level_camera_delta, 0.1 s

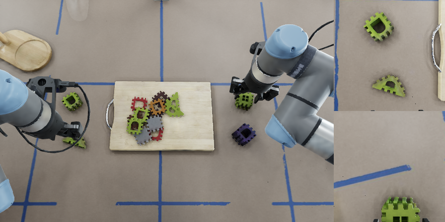R 266 770 332, 0 100 -1, 97 0 -24, 62. L -281 699 182, 0 100 0, 100 0 0, 61. Camera 815, 1 94 35, 100 -1 0

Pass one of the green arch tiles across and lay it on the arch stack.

R498480501500500500499 L500500500500500500501
